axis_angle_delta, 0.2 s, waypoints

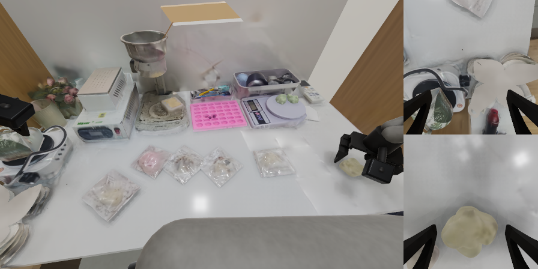R 325 -384 16, 0 0 -100, 58 82 0, 79. L 269 436 184, -1 0 -100, -100 3 1, 88. Base. Camera 67 59 427, 69 -1 -72, -2 -100 0

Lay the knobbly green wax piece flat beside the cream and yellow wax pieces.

right position: -0.2 0.4 0.6; rotation: 0.68 0.48 0.55 1.0; gripper: 7.9
left gripper: 8.9
base: 0.0 0.0 0.0
